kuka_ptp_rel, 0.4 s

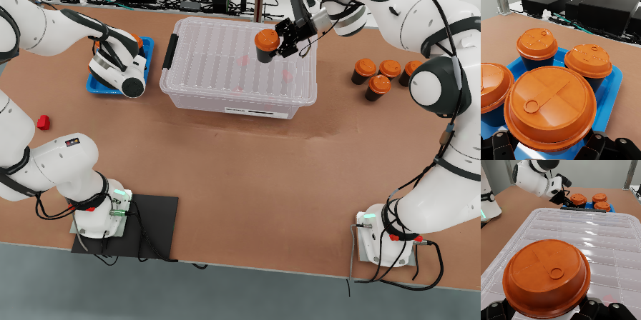R joints 23 28 3 -95 65 120 -112, 566 -47 263, -16 81 -57, 98 19 0, 72. L joints 35 20 -42 -143 127 131 -149, 557 549 92, 69 43 -58, 53 -85 1, 73. Camera -202 -2 1038, 37 2 -93, 9 -100 1

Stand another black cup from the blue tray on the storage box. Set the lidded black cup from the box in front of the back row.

R: PTP_REL {A1 0.19, A2 -0.06, A3 -0.22, A4 -0.04, A5 0.11, A6 -0.05, A7 0.00}
R: GRIP(32.9)
L: PTP_REL {A1 -0.48, A2 -0.19, A3 0.43, A4 -0.02, A5 -0.12, A6 0.14, A7 -0.09}
L: GRIP(33.3)
